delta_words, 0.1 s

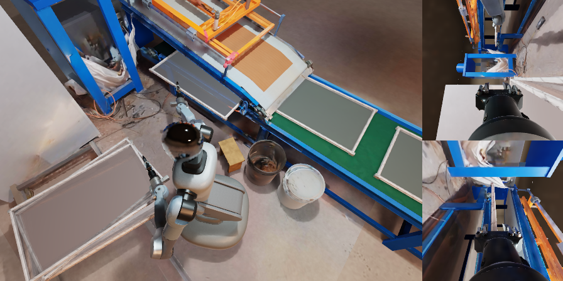R -304 1434 1469, -19 -1 98, 0 -100 -1, 55. L -478 1404 706, -52 0 85, 0 100 0, 51. Camera 1947, 0 85 52, 100 0 0

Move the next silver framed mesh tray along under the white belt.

R left 5 down 12 near 10 tipnear 1 open 3 L right 0 tipaway 0 open 1
